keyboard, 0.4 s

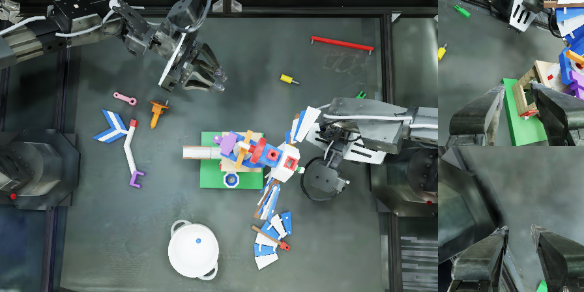R 292 629 35, 44 85 -30, -76 53 38, 23. L -7 522 176, 84 36 -40, -19 -49 -85, 28. Camera 694, -2 100 9, 100 2 0

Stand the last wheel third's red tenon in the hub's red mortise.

R> a9 r4 w2 i9 q14 j2
